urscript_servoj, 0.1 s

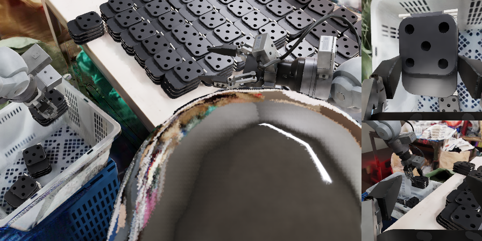R joints -148 -46 89 81 91 25 -41, 571 14 167, 21 97 -11, 98 -21 0, 78. L joints 131 49 -54 -76 -90 20 9, 620 410 -70, 41 1 -91, -60 -76 -27, 62. Camera -43 29 827, 58 3 -81, 6 -100 0
servoj([-2.5884, -0.7972, 1.5511, 1.4191, 1.5936, 0.4376, -0.7094]) # right
rq_move(54) # right
servoj([2.2854, 0.8495, -0.9452, -1.3257, -1.5668, 0.3529, 0.1571]) # left
rq_move(94) # left

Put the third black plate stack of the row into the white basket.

rq_move(53) # right
servoj([2.4535, 0.8738, -0.9953, -1.2837, -1.6545, 0.3146, 0.0332]) # left
rq_move(200) # left
